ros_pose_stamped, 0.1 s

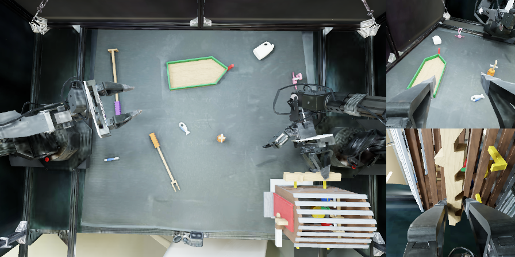R -78 -337 190, -98 -22 1, -2 4 -100, 19. L 114 176 220, 31 -93 -21, -93 -34 12, 62. Camera -6 -1 870, 7 2 -100, 2 -100 -2
right_pose: {position: {x: -0.0783, y: -0.3375, z: 0.1895}, orientation: {x: -0.428, y: -0.559, z: 0.544, w: 0.457}}
right_gripper: {position: 0.0187}
left_pose: {position: {x: 0.1143, y: 0.1761, z: 0.2195}, orientation: {x: 0.659, y: -0.416, z: 0.486, w: 0.396}}
left_gripper: {position: 0.0618}

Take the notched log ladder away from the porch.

right_pose: {position: {x: -0.0862, y: -0.3405, z: 0.1856}, orientation: {x: -0.436, y: -0.554, z: 0.545, w: 0.454}}
right_gripper: {position: 0.0000}
left_pose: {position: {x: 0.1140, y: 0.1760, z: 0.2198}, orientation: {x: 0.658, y: -0.416, z: 0.486, w: 0.397}}
